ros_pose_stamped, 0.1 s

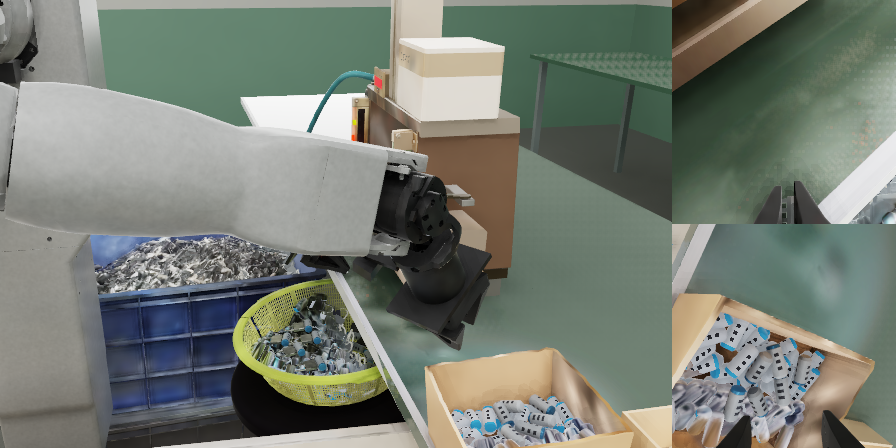R 557 -489 156, 44 32 -84, 70 48 54, 32. L 530 7 12, 73 -45 -52, -61 -77 -18, 6. Camera 297 -1098 527, 18 92 -35, 98 -19 0
right_pose: {position: {x: 0.5574, y: -0.4891, z: 0.1564}, orientation: {x: 0.446, y: 0.850, z: 0.251, w: 0.125}}
right_gripper: {position: 0.0319}
left_pose: {position: {x: 0.5297, y: 0.0071, z: 0.0124}, orientation: {x: 0.809, y: -0.326, z: 0.483, w: 0.081}}
left_gripper: {position: 0.0057}

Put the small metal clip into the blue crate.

right_pose: {position: {x: 0.5575, y: -0.4890, z: 0.1564}, orientation: {x: 0.446, y: 0.850, z: 0.251, w: 0.124}}
right_gripper: {position: 0.0330}
left_pose: {position: {x: 0.5347, y: 0.0078, z: 0.0220}, orientation: {x: 0.809, y: -0.326, z: 0.483, w: 0.082}}
left_gripper: {position: 0.0011}
